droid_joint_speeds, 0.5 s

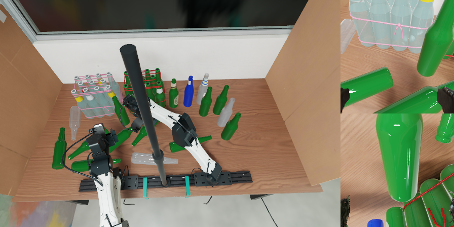R joints 53 133 129 -79 14 -89, 327 97 143, 25 -5 -97, 62 78 12, 91. L joints 16 20 26 -32 -1 -1, 215 319 212, 86 28 -43, 30 -95 -1, 90. Camera -200 -23 1008, 55 -1 -84, -4 -100 -1

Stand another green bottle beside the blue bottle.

[0.00, -0.01, -0.01, 0.01, -0.01, 0.00, 0.02, 0.00, 0.00, 0.00, 0.00, 0.00, 0.00, 0.01]
